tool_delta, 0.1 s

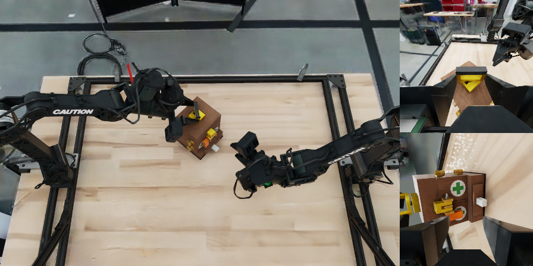R 100 920 365, -63 50 59, 35 87 -35, 44. L -28 848 457, 85 51 12, 13 0 -99, 52. Camera 1022, -1 91 42, 100 1 0

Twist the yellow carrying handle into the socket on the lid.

R500500500500500500499 L499499501483499511459
